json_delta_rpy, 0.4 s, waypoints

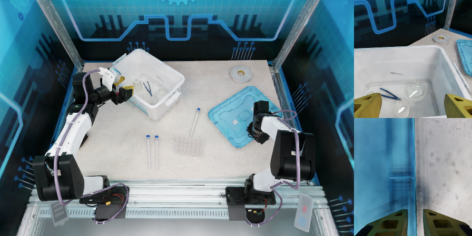R 272 -382 24, 19 -28 -94, -82 -57 0, 11. L 385 206 272, 68 -68 -26, -71 -71 1, 57. Camera -169 0 953, 50 0 -87, 0 -100 0

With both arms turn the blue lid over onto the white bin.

{"right": {"position": {"x": -5.8, "y": 0.2, "z": 16.0}, "rotation": {"roll": 0.1, "pitch": 1.3, "yaw": 0.0}, "grip": 0.00}, "left": {"position": {"x": 0.0, "y": 0.0, "z": -0.1}, "rotation": {"roll": 0.0, "pitch": -0.1, "yaw": 0.0}, "grip": 0.49}}
